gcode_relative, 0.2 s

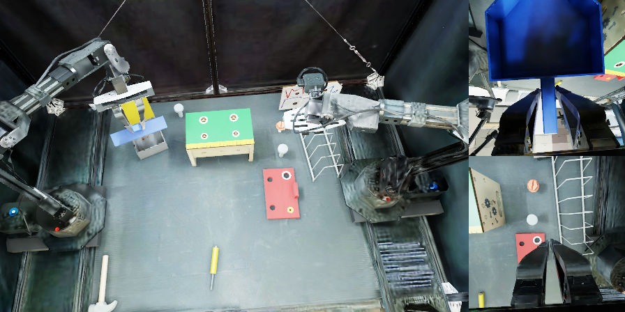R 135 -244 211, 31 -2 -95, -2 -100 1, 0. L 180 222 219, -47 -13 -87, 31 -95 -2, 20. Camera -287 -20 983, 42 -2 -91, -9 -100 -2

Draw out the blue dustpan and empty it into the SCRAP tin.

T2 G91 G1 X8.2 Y2.7 Z3.6 A-1.1 B3.0 C-0.1 S0.0
